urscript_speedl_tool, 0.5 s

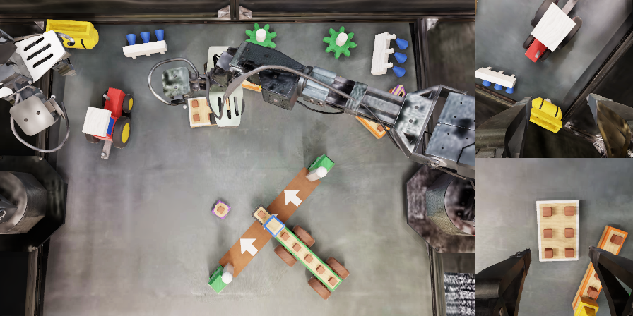R -49 781 214, -25 97 -3, -10 1 100, 64. L -327 663 219, 6 100 4, -86 7 -50, 64. Camera 861, 0 99 12, 100 1 0

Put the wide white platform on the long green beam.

speedl(in_tool([0.010, 0.000, 0.053, -0.01, 0.01, -0.02]), a=5) # right
rq_move(0) # right
speedl(in_tool([0.000, 0.000, 0.000, 0.00, 0.00, 0.00]), a=5) # left
rq_move(0) # left
